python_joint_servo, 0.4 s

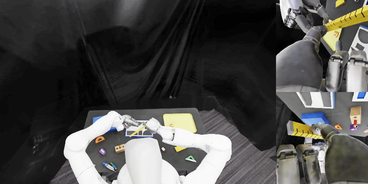R joints 86 -51 -17 111 -120 -12 -23, 468 -40 214, 45 32 -83, -73 -41 -55, 8, tips -39 -88 193, -40 -103 194, -22 -77 99, -3 -78 93, 16 -85 82. L joints 106 -36 -34 81 1 21 -21, 473 26 227, -46 -79 -40, 58 7 -81, 34, tips -50 70 198, -50 113 197, -28 75 100, -8 77 94, 9 86 86. Camera -46 25 1231, 66 -2 -75, -7 -100 -3
right.servo_j([1.508, -0.897, -0.290, 1.939, -2.086, -0.202, -0.398])
right.gripper.move(0.008)
right.move_thumb(-0.039, -0.088, 0.193)
right.move_index(-0.040, -0.103, 0.194)
right.move_middle(-0.022, -0.077, 0.099)
right.move_ring(-0.003, -0.078, 0.093)
right.move_little(0.016, -0.085, 0.082)
left.servo_j([1.854, -0.631, -0.594, 1.417, 0.014, 0.358, -0.371])
left.gripper.move(0.034)
left.move_thumb(-0.050, 0.070, 0.198)
left.move_index(-0.050, 0.113, 0.197)
left.move_middle(-0.028, 0.075, 0.100)
left.move_ring(-0.008, 0.077, 0.094)
left.move_little(0.009, 0.086, 0.086)

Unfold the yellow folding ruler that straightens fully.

right.servo_j([1.507, -0.897, -0.290, 1.938, -2.086, -0.202, -0.401])
right.gripper.move(0.000)
right.move_thumb(-0.040, -0.088, 0.194)
right.move_index(-0.039, -0.102, 0.193)
left.servo_j([1.817, -0.628, -0.589, 1.433, 0.053, 0.320, -0.352])
left.gripper.move(0.037)
left.move_thumb(-0.050, 0.071, 0.198)
left.move_index(-0.050, 0.112, 0.197)
